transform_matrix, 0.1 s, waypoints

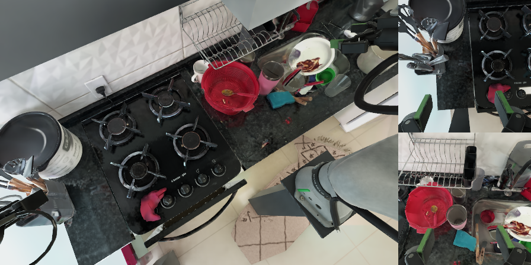R 345 -593 413, 77 10 -63, 13 -99 0, 86. L 346 336 430, 44 -1 -90, -2 -100 0, 85. Camera 139 24 904, 30 -18 -93, -52 -86 0
right matrix: 0.628 0.126 0.768 0.345 0.082 -0.992 0.096 -0.593 0.774 0.003 -0.633 0.413; gripper: 0.086
left matrix: 0.895 -0.019 0.445 0.346 -0.017 -1.000 -0.008 0.336 0.445 0.000 -0.896 0.430; gripper: 0.085

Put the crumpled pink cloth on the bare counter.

right matrix: 0.746 0.451 0.491 0.343 0.363 -0.892 0.269 -0.531 0.559 -0.023 -0.829 0.320
